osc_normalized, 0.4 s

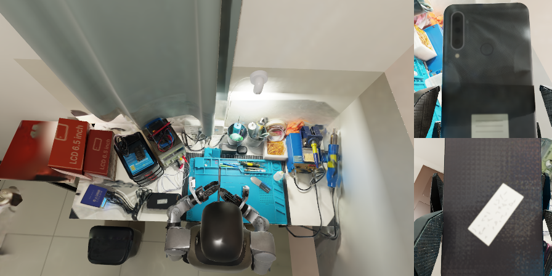R 198 -7 146, 52 82 24, 41 0 -91, 75. L 226 11 163, 52 -82 24, -42 0 91, 82. Camera 3 40 1096, 43 2 -90, 5 -100 0

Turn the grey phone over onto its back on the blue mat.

[0.000, 0.001, -0.002, 0.000, 0.000, 0.000, 0.15, 0.000, 0.000, 0.000, 0.000, 0.000, 0.000, -1.00]
